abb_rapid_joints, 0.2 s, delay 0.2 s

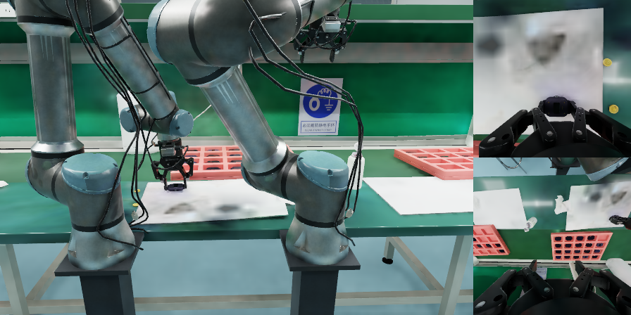R joints 45 -127 110 -94 -71 -41, 368 -322 435, 48 -2 -88, 1 100 -2, 87. L joints 53 -85 140 -147 -93 -39, 371 132 19, 0 -7 -100, -4 100 -7, 61. Camera -734 -36 503, 95 -3 -33, -4 -100 0
T_ROB_R: MoveAbsJ [44.6,-127.3,109.9,-94.3,-71.2,-41.1], vmax, fine, tool0;
T_ROB_R: g_MoveTo 87.4;
T_ROB_L: MoveAbsJ [53.4,-85.1,139.9,-147.3,-93.0,-38.9], vmax, fine, tool0;
T_ROB_L: g_MoveTo 61.4;

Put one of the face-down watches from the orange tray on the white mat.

T_ROB_L: MoveAbsJ [53.4,-87.0,139.2,-144.7,-93.0,-38.9], vmax, fine, tool0;
T_ROB_L: g_MoveTo 72.0;
